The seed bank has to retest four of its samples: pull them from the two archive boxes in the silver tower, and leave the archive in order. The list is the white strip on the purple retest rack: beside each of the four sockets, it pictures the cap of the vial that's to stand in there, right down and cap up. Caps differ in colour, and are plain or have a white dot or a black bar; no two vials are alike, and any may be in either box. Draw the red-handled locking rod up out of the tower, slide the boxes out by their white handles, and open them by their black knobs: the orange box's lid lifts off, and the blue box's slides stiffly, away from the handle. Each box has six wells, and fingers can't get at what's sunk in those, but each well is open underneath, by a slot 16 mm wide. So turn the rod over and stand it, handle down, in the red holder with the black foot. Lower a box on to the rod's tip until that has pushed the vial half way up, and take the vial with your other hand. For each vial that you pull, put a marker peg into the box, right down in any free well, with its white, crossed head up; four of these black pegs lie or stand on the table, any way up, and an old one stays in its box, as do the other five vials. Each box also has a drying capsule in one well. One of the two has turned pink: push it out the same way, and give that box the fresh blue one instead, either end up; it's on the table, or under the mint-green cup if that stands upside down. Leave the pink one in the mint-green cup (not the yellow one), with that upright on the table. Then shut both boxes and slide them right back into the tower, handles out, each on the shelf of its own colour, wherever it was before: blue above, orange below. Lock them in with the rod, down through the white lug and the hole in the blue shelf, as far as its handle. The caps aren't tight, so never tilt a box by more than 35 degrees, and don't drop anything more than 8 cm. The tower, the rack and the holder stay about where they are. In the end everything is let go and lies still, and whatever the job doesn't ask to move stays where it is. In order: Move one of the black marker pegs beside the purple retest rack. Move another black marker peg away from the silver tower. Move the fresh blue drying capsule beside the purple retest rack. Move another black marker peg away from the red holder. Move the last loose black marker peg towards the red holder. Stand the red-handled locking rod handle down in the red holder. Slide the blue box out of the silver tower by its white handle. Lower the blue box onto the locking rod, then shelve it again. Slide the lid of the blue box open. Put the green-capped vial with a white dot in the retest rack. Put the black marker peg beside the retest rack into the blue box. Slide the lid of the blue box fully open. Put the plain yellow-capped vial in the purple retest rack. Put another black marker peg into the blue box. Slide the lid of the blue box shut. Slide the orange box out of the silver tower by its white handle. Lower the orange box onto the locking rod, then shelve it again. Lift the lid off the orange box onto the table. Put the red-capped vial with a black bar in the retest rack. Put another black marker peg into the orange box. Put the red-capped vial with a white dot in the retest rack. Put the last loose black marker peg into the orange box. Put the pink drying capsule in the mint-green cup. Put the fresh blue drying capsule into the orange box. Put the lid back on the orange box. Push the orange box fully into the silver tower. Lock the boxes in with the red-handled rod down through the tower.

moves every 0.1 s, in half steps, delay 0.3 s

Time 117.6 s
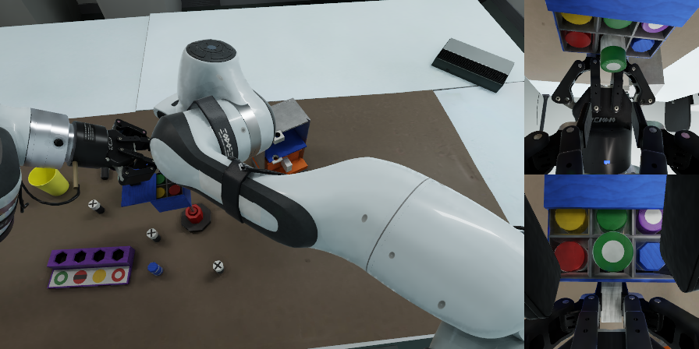C559 R456649331473596494481501598019e558579250 L452624330572564527465499594042e393562195

L497546508
L499526510
L499512510
L499506510
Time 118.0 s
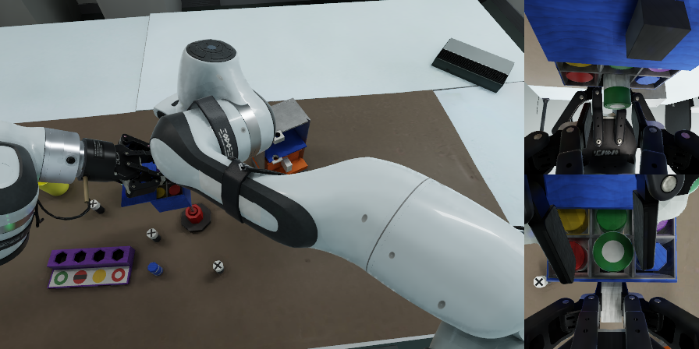C559 R456649331473596494481501598019e558579250 L451633329572564527465500594042e393562196

L499504510
L501504510
L501504510
L503504508
L503502508500502500460
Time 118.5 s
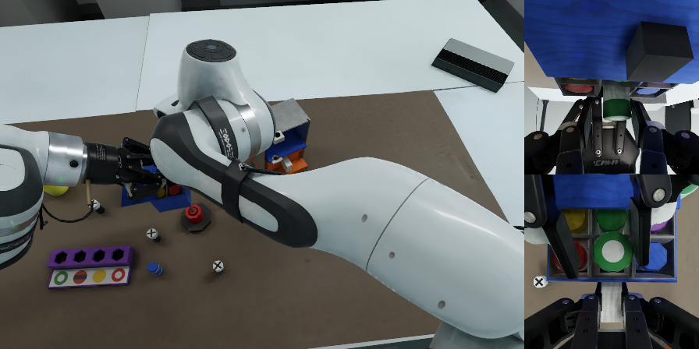C559 R456649331473596494481501598019e558579250 L450634329572564527465500594042e393562196

L503498508500500500460
L503496506500500500460
L504496502500500500474
L504496502500500500475
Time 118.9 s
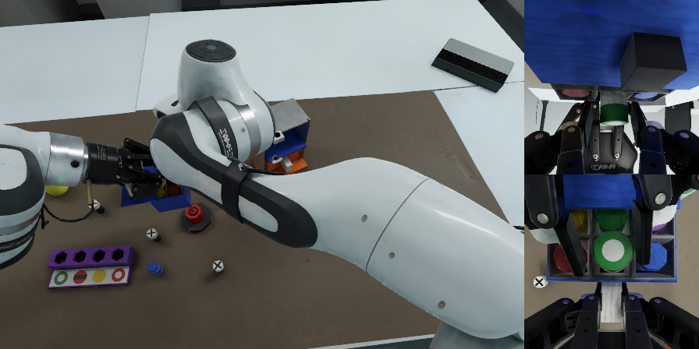C559 R456649331473596494481501598019e558579250 L450635330572564527465500594026e394562197

L502496500500500500475
L502496500
L502496500
L502496500
L502496500
L502474500
L502454500
L491428495
R496502496 L477412487
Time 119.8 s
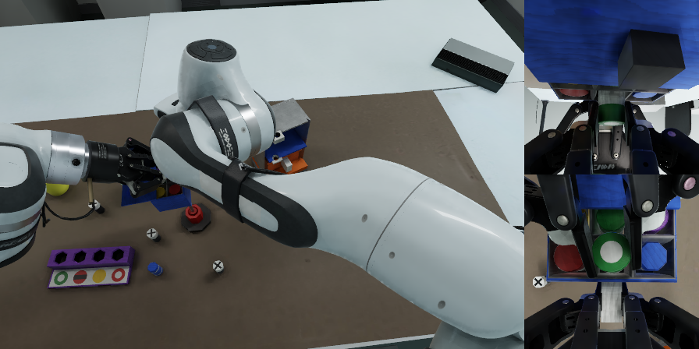C559 R456649332473596494481501598019e558579250 L451635330572564527465499594026e394562198

R496502496 L433400470
R496502496 L391394453500500504490
L349422429497500506490
R507500507 L327450412495498506490
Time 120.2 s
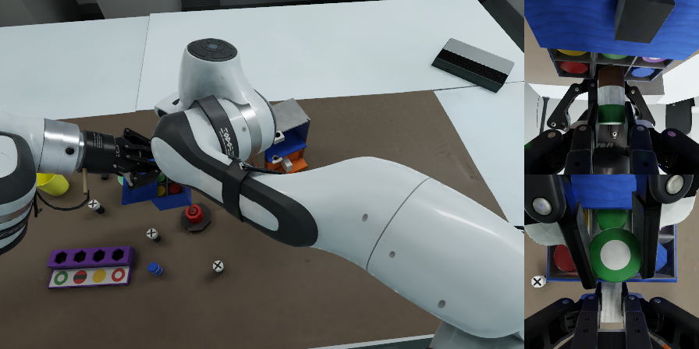C559 R456649331472596494481501598019e558579250 L450625332572563527466499594026e393562196

R507480509498502502490 L322478405495498506490
R507460509498502504490 L324496402495500507490
R505438509495502507490 L330514402497502508490
R504420504495502511490 L334524405497502508490
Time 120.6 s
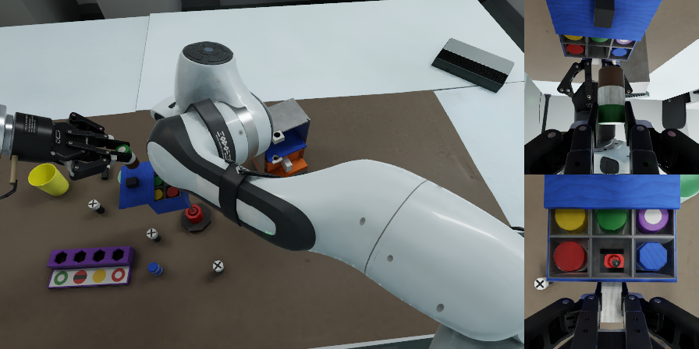C559 R455650330473596494480501598019e558580250 L427613326571565527465499594026e390563188

R517428524495502507490 L337538407497502508490
R531442542498500502490 L341546410497502506490
R536462552498500498490 L355570415497502506490
R536480558500500496490 L364592420497502506490
